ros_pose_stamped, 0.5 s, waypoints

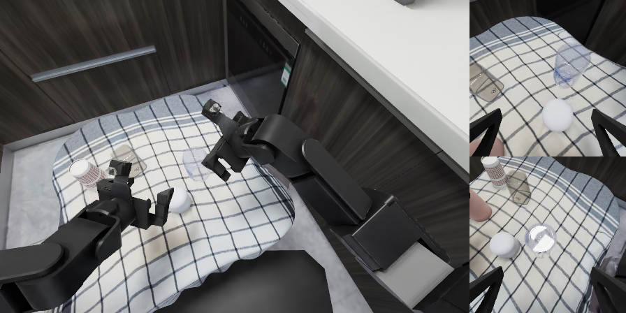R 480 61 205, 36 60 -72, 87 -49 2, 98. L 398 216 164, 76 -22 -61, -26 -96 2, 99. Base. Camera 218 26 615, 50 -1 -87, -1 -100 0
right_pose: {position: {x: 0.4796, y: 0.0614, z: 0.2048}, orientation: {x: -0.799, y: -0.469, z: -0.330, w: 0.182}}
right_gripper: {position: 0.0982}
left_pose: {position: {x: 0.3977, y: 0.2163, z: 0.1641}, orientation: {x: 0.890, y: -0.115, z: 0.437, w: 0.066}}
left_gripper: {position: 0.0987}
base: {forward: 0.0000, left: 0.0000, turn_left: 0.000}

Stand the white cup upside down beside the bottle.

right_gripper: {position: 0.0996}
left_pose: {position: {x: 0.3981, y: 0.2191, z: 0.1663}, orientation: {x: 0.890, y: -0.115, z: 0.438, w: 0.063}}
left_gripper: {position: 0.1000}
